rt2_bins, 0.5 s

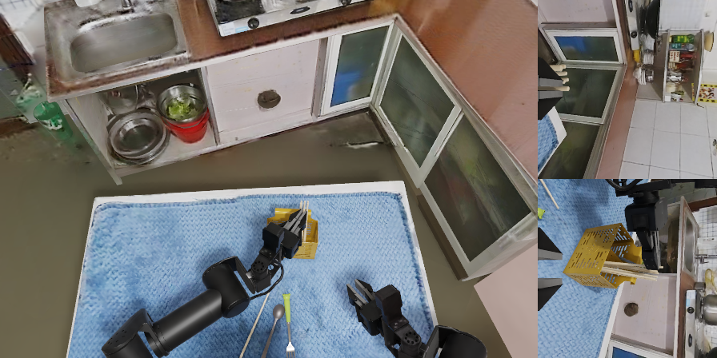R 360 -187 236, 75 43 -50, 49 -87 0, 18. L 559 -55 227, 85 -52 -14, -51 -86 8, 4. Camera 67 10 1285, 50 2 -87, 3 -100 -1

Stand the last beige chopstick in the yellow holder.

0 128 128 128 128 128 128 211 127 128 127 127 127 128 211
